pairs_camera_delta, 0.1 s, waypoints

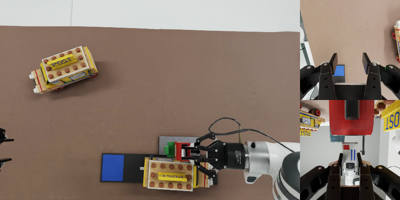R 111 163 599, -96 2 29, -3 99 -15, 26. L -413 145 562, -2 15 99, 2 -99 16, 52. Camera 878, 2 -15 -99

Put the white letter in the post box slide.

R: position x=+3 y=+5 z=+10 rotation rx=+0.1 ry=+0.3 rz=-0.2 grip=-26 | L: position x=+0 y=+0 z=+0 rotation rx=+0.1 ry=+0.0 rz=+0.0 grip=-1
